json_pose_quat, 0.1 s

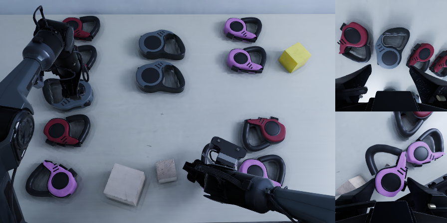R 154 -131 69, 22 -12 -97, -46 -89 0, 84. L 424 252 98, 5 8 -100, 97 23 6, 99. Camera 1 5 851, 40 -2 -92, 0 -100 2
{"right": {"position": [0.154, -0.131, 0.069], "rotation": [0.031, 0.963, -0.236, 0.123], "gripper": 0.084}, "left": {"position": [0.424, 0.252, 0.098], "rotation": [0.005, -0.619, -0.784, -0.045], "gripper": 0.099}}

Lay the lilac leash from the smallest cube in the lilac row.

{"right": {"position": [0.158, -0.128, 0.111], "rotation": [0.028, 0.961, -0.248, 0.121], "gripper": 0.044}, "left": {"gripper": 0.100}}
